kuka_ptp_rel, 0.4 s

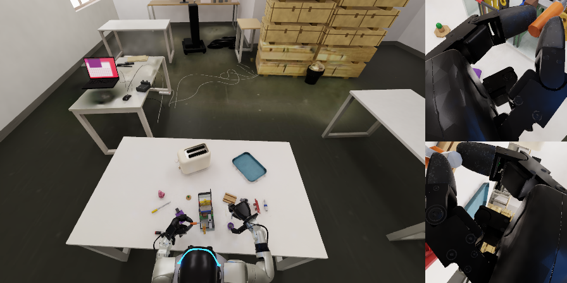R joints 2 -49 4 -6 -35 -25 8, 292 -154 88, 28 29 -91, 65 64 40, 10, tips 6 77 128, 5 95 124, -40 44 61. L joints 29 11 2 -45 -15 38 -14, 212 70 118, 13 -99 6, -99 -12 13, 11, tips -1 -78 128, -1 -93 130, -41 -42 56. Camera -64 -54 1088, 67 3 -74, 4 -100 0

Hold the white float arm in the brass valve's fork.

R: PTP_REL {A1 -11.79, A2 3.45, A3 6.12, A4 -16.65, A5 6.20, A6 22.47, A7 22.66}
R: GRIP(0.0)
L: PTP_REL {A1 2.01, A2 0.69, A3 -0.61, A4 2.15, A5 1.60, A6 -1.62, A7 -0.24}
L: GRIP(0.0)
